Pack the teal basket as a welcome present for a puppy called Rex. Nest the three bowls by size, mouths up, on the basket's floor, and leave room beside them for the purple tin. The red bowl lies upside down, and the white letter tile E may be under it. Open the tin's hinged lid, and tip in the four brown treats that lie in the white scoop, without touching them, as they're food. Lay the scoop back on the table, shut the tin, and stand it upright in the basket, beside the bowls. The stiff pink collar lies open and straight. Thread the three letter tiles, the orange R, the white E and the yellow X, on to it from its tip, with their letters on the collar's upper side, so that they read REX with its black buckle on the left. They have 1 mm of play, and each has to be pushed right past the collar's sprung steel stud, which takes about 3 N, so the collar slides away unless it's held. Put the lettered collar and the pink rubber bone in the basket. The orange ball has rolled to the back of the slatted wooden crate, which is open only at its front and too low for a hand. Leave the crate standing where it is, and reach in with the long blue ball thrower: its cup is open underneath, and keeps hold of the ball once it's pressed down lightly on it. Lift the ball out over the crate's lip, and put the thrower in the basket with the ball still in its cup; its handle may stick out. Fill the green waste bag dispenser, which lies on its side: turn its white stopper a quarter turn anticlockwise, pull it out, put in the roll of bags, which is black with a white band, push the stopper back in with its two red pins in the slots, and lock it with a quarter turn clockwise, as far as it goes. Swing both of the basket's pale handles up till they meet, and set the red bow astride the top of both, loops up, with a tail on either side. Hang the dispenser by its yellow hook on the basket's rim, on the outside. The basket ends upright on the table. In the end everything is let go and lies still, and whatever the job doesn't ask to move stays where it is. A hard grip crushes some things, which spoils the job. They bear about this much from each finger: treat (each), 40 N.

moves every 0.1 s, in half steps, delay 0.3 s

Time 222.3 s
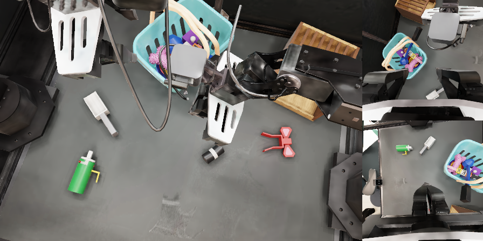C573 R498623288451587505520506598000 L476585303536591518516474595059

R494478501505500505500 L423508403506582527500
R494480501503500505500 L418508408506584527500
R494480501 L414506417508584527500
R494480499 L411508422508584527500
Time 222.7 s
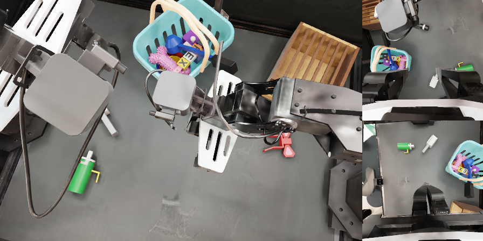C573 R498622285454588510522501597000 L464585286527596508565476572059

R494486499 L409506430506584525500
R496492499 L406504437506586525500
R498496498 L411518450505578523500
L416530455505572523500
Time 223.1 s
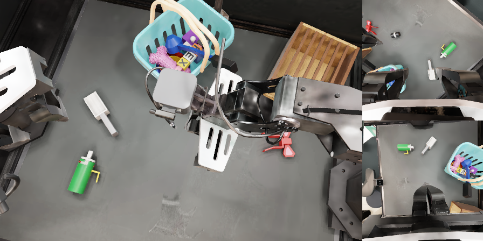C573 R498620285452587511523500597000 L449584273517599502595484528059

R498496498 L431558466505558521500
L444580471504546518500
L467610481503528514500
L480632486503516512500
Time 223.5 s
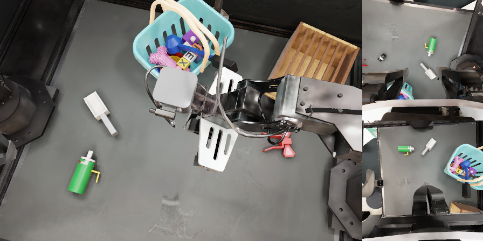C573 R497619285451587511522500597000 L435586266507600499598493483059

L488650490502508510500
L490660492502504508500
L492666494502500508500
L491668496502500508500
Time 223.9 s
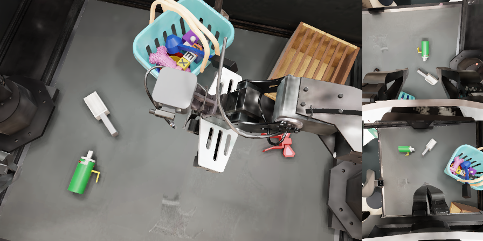C573 R497619285451587511522500598000 L431605264504600499595496470059

L491668498504500507500
L489668498504500507500
L490670500504498507500
L488672503504498509500
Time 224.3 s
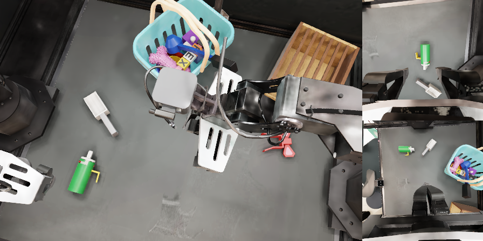C573 R497619285451587511522500598000 L432631263505600499595495469059

L487638505504498509500
L485606507504496509500
L486564509504496507500
L486538509504496507500
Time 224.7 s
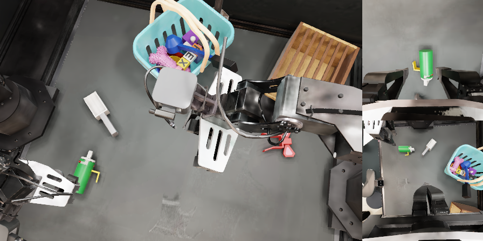C573 R497619285451587511522500598000 L432656262504600499594496467059

L484526512504496509500
L484522512504496509500
L484522510504496509500
L484522510504496509500
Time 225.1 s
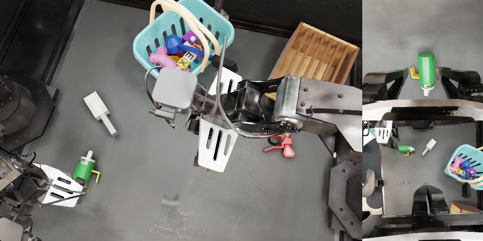C573 R497619285451587511522500598000 L432662262505600499594495467059

L489516507501496506500
L493508506
L497504505
hold
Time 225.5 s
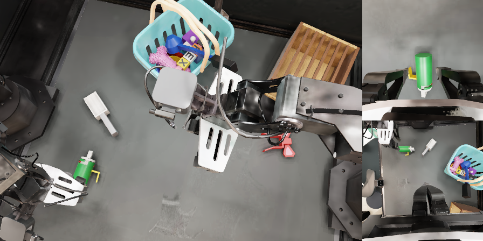C573 R497619285451587511522500598000 L431664263502600500595498468059

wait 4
L500520500
L500540500
L500544500
L502540498
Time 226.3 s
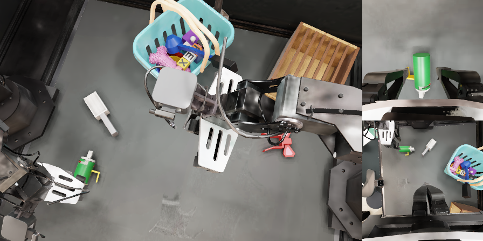C573 R497619285451587511522500598000 L430665264501600500595499469059

L502536498
L500534500
L500522502
L500510500
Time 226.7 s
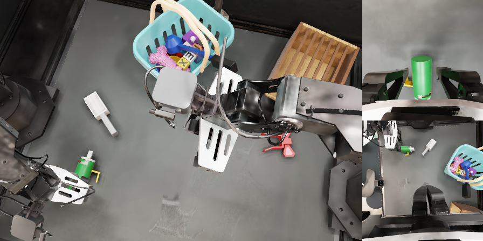C573 R497619285451587511522500598000 L430673263501600500595499469059

hold
hold
hold
hold
